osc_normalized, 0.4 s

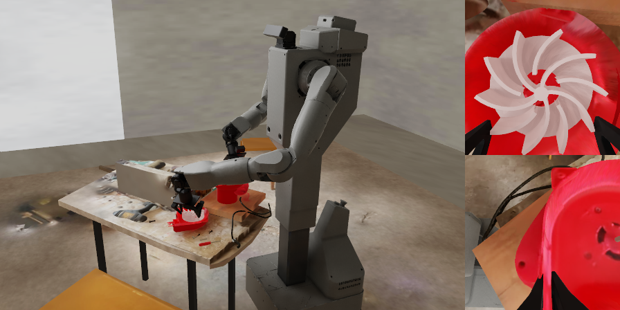R 283 -79 162, 0 67 -75, 100 1 1, 7. L 571 58 57, -21 -23 -95, -72 69 -1, 88. Camera 967 1697 949, -32 -88 -34, -94 34 0

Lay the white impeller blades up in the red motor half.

[0.000, 0.000, 0.000, 0.000, 0.000, 0.000, 1.00, -0.003, -0.003, 0.143, 0.001, 0.001, -0.001, -0.79]
